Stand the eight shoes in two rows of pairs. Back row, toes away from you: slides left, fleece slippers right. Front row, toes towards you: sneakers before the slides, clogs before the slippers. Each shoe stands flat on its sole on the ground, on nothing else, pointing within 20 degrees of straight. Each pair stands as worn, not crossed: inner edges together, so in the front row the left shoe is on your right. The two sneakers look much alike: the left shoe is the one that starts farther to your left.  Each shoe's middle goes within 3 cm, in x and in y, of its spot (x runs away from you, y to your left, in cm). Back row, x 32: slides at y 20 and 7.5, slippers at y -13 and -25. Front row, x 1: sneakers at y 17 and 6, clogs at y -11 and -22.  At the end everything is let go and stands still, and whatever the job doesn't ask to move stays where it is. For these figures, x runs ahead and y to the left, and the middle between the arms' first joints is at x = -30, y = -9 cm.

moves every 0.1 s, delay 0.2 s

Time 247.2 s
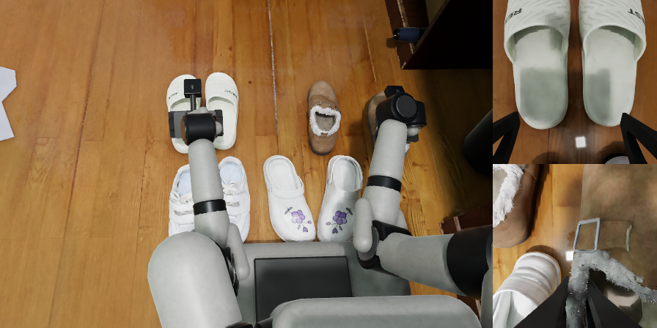C568 R590716357488597523599511505013e562661274 L469717366497584554600500505088e487668262

R445465541506498505490
R446471536505499504490
R443477531504500504490
R440480529505501505490
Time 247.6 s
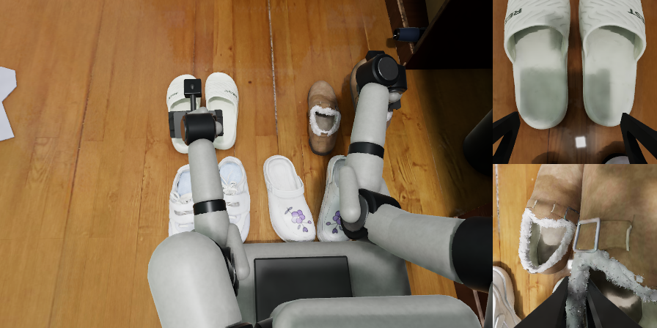C568 R574703372485595527599513508013e553650285 L469717366497584554600500505088e487668262

R436483526506500506490
R435486524506500505490
R436494519506500505490
R437498515507499505490e492497498
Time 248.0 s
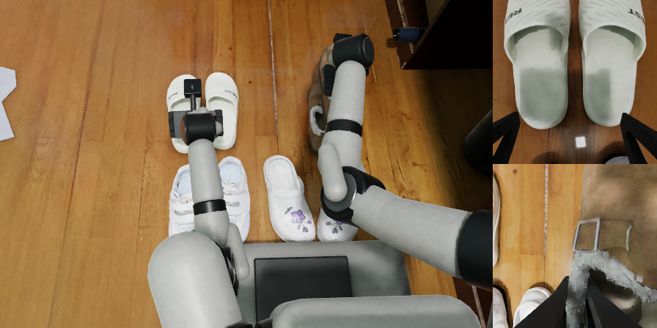C568 R551699381480593532598519506013e543639289 L469717366497584554600500505088e487668262

R448516502508498503490
R461534491508499501490
R483552475505500498490
R497555469504498495490
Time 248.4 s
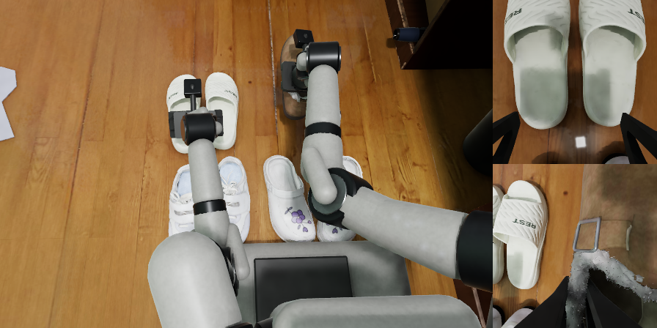C568 R524704384473586543596525511013e538641284 L469717366497584554600500505088e487668262

R505542476504498494490e509536471
R505527484504498494490e514527479
R504508496504498497490
R501496504503499499490
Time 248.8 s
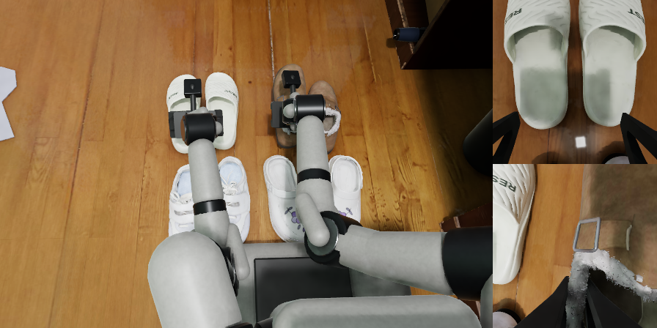C568 R525724372478587544597518514013e539654274 L469717366497584554600500505088e487668262

R498490508
R497489508
R496490507
R497491507
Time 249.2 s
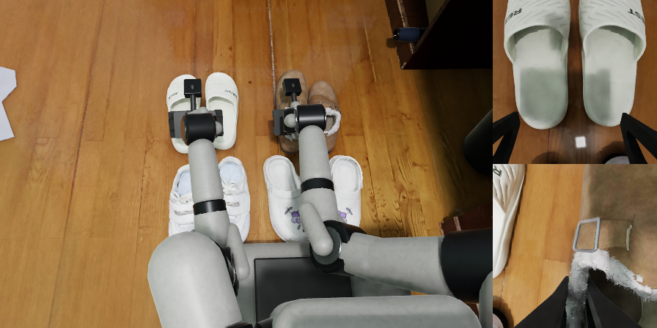C568 R526726371478587545598517515013e541657272 L469717366497584554600500505088e487668262

R497492506
R498494504
R498497502
hold
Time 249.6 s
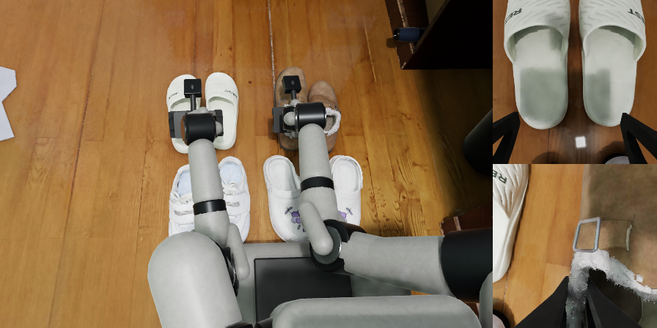C568 R525724373478586546597517515013e541656272 L469717366497584554600500505088e487668262

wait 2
R500506500
R500512501500500498490
R501519500
R502525498498500497490e513499509
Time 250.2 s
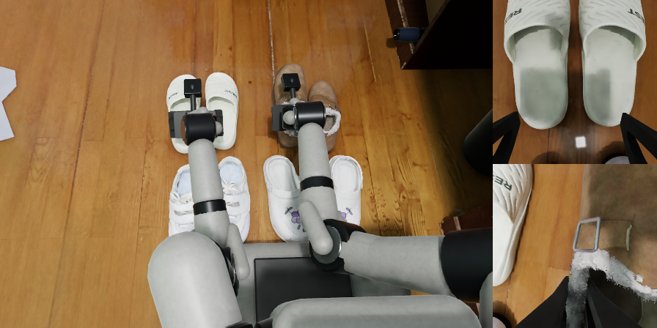C568 R525724375478585548597516516013e542656273 L469717366497584554600500505088e487668262

R503519498e515500508
R507512500500500497490
R508507500
R506507497
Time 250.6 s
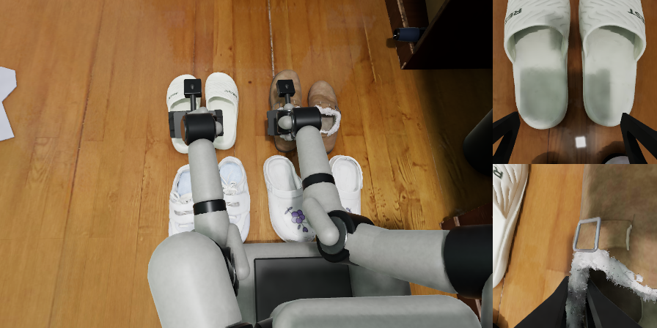C568 R524729375479585548598514517013e544655276 L469717366497584554600500505088e487668262

R505507495498500499520
R505506496498501499520
R504506496498501499516
R505509493
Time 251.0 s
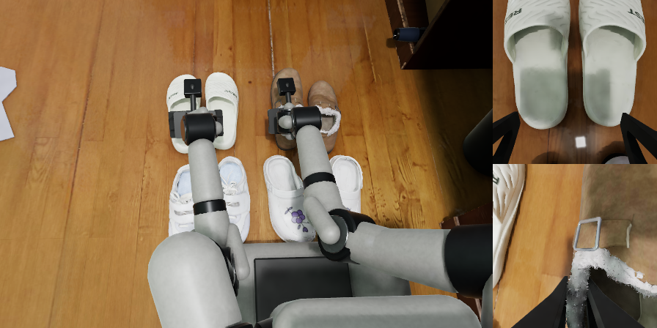C568 R524729376480585549598514517030e544655276 L469717366497584554600500505088e487668262

R502509493
R501506495
R501504496
R501503497
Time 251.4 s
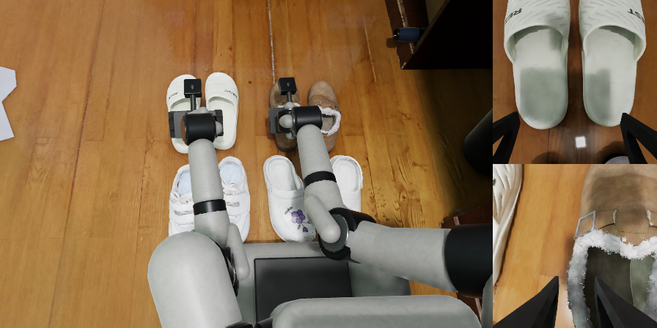C568 R525730376480585548598513516031e544655277 L469717366497584554600500505088e487668262

R501502498
R501502499
R500502499
R500502498
R500502498
hold
R501492498
R501483496
R503466494501499500500
R505450497503498501500
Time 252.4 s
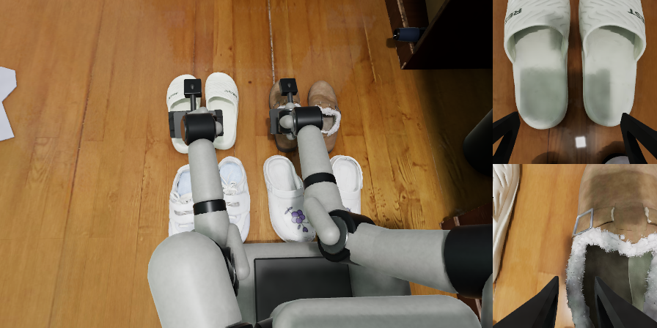C568 R526729373481586547598513514031e545656274 L469717366497584554600500505088e487668262

R515445501503499501500e513510492
R522449503e519505502
R521460504501500499500
R513465506
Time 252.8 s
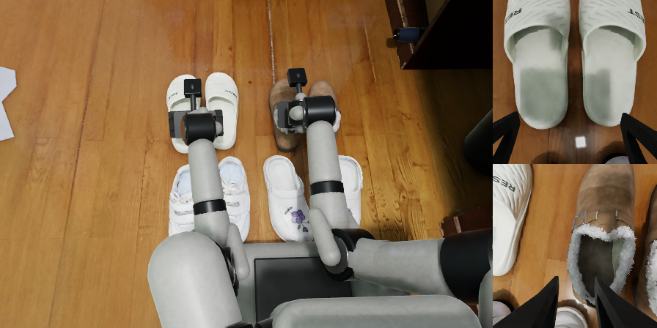C568 R532712371481586546598514515031e547660270 L469717366497584554600500505088e487668262

R502477505
R499487505
R495491504
R495492503
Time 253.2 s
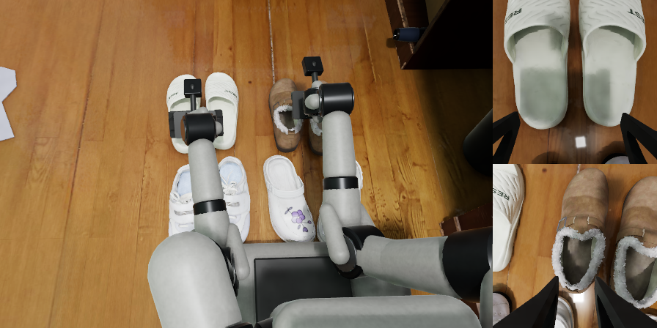C568 R537705372482586547598513514031e550661271 L469717366497584554600500505088e487668262

R495492503
R495492504
R497492504
R498494503
R498497501
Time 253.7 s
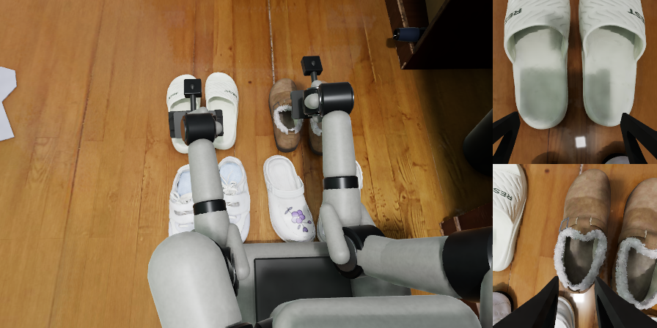C568 R536703372481586548598513515031e551661271 L469717366497584554600500505088e487668262

hold
hold
R499499500500500500540
R500500500500500500540
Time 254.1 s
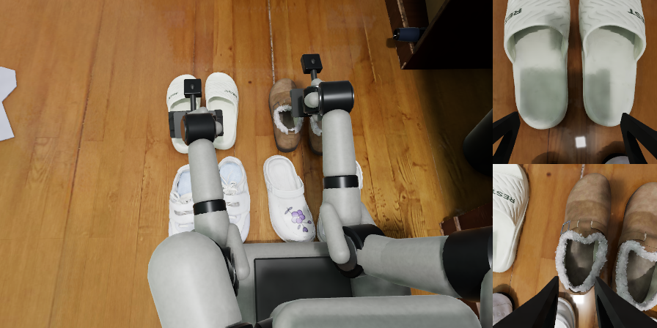C568 R535703372481586548598513515031e551661271 L469717366497584554600500505088e487668262

R500500500500500499540
R500500500500500499525
R500500500500500500513
hold
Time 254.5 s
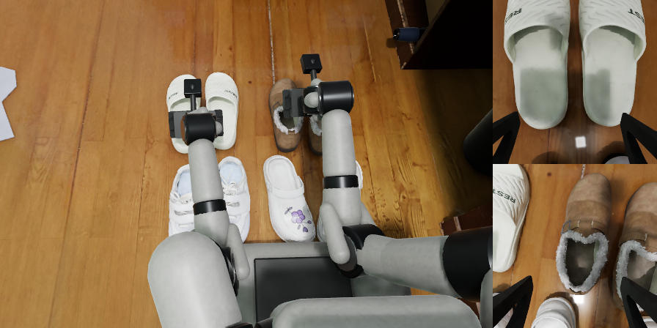C568 R535703372481586548598513516086e551661271 L469717366497584554600500505088e487668262

hold
hold
hold
hold
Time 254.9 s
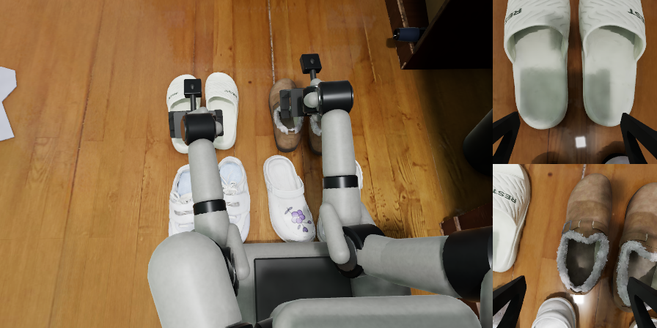C568 R535703372481586548598513516089e551661271 L469717366497584554600500505088e487668262

hold
hold
hold
hold
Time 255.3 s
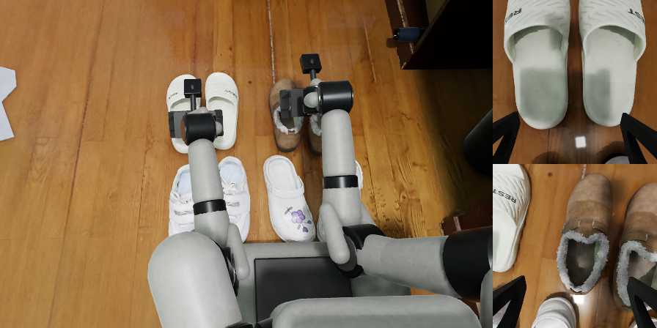C568 R535703372481586548598513516089e551661271 L469717366497584554600500505088e487668262

hold
hold
hold
hold
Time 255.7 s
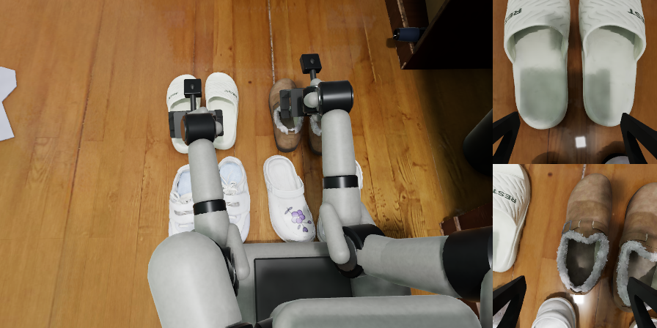C568 R535703372481586548598513516089e551661271 L469717366497584554600500505088e487668262

hold
hold
hold
hold
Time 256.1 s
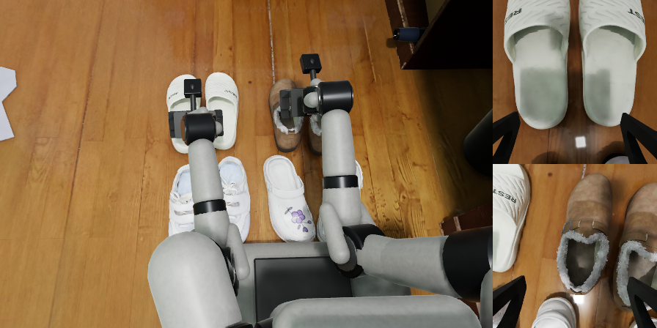C568 R535703372481586548598513516089e551661271 L469717366497584554600500505088e487668262

done
